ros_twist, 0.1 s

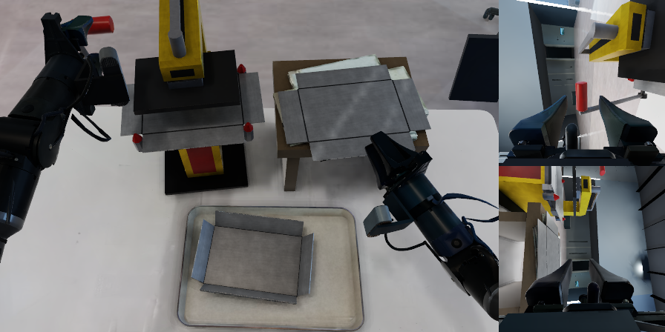R 366 -173 289, 85 52 7, -6 -4 100, 28. L 455 267 425, 97 -6 -23, -23 -1 -97, 54. Camera -3 2 878, 49 4 -87, 3 -100 -3

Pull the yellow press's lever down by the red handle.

right_twist: {linear: {x: 0.008, y: -0.153, z: 0.000}, angular: {x: -0.06, y: 0.06, z: -0.15}}
right_gripper: {position: 0.028}
left_twist: {linear: {x: -0.003, y: 0.001, z: -0.010}, angular: {x: 0.00, y: 0.00, z: 0.00}}
left_gripper: {position: 0.055}
